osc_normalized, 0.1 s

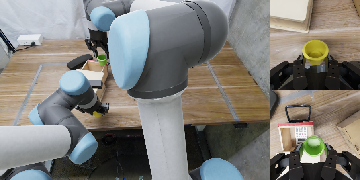R 596 100 188, 0 0 -100, -30 -96 0, 47. L 336 123 82, 27 -7 -96, -11 -99 4, 42. Camera -109 -6 736, 65 -5 -76, -7 -100 1

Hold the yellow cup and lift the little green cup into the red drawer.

[0.022, 0.078, -0.033, 0.000, -0.001, 0.014, 0.84, 0.002, 0.151, -0.013, -0.028, 0.127, 0.185, 0.94]
